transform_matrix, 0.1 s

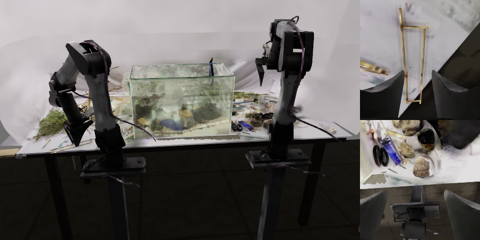R 260 -357 218, 34 0 -94, -11 -99 -3, 87. L 171 487 20, 1 -25 -97, -85 -52 12, 42. Camera -911 157 578, 91 -9 -40, -10 -100 0
right matrix: 0.936 -0.106 0.336 0.260 -0.111 -0.994 -0.004 -0.357 0.335 -0.033 -0.942 0.218; gripper: 0.087
left matrix: 0.530 -0.848 0.009 0.171 -0.821 -0.516 -0.246 0.487 0.214 0.123 -0.969 0.020; gripper: 0.042

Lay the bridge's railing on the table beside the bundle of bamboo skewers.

right matrix: 0.938 -0.199 0.284 0.246 -0.196 -0.980 -0.036 -0.362 0.285 -0.022 -0.958 0.188
left matrix: 0.521 -0.852 0.051 0.180 -0.829 -0.519 -0.207 0.496 0.203 0.065 -0.977 0.049
